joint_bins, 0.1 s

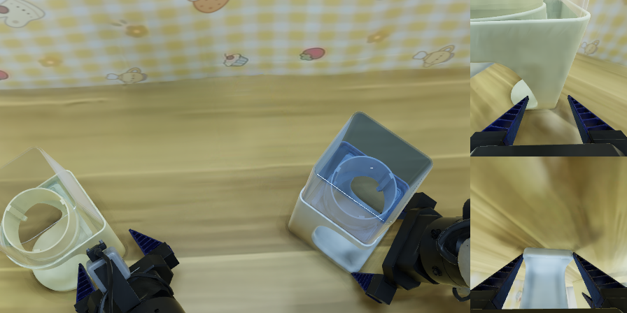R joints -5 -34 0 -100 -54 75 40, 335 -256 16, 23 32 -92, -81 58 0, 103. L joints -13 12 -55 -101 -49 92 2, 366 139 65, 76 42 -50, 48 -88 0, 85. Camera 184 -25 1022, 30 -4 -95, -12 -99 0

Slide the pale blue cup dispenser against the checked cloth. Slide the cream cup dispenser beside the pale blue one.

129 130 128 125 132 128 135 249 127 128 129 129 129 128 128 176
